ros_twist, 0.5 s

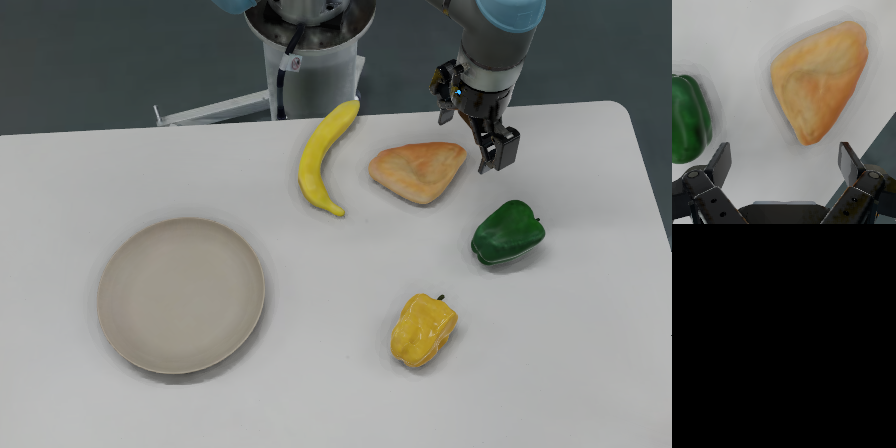R 362 293 95, 0 0 -100, -74 -67 0, 89. Camera 962 214 970, -45 -7 -89, -18 98 1

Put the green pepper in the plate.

twist: {linear: {x: 0.085, y: 0.081, z: -0.001}, angular: {x: 0.00, y: 0.00, z: 0.00}}
gripper: {position: 0.089}
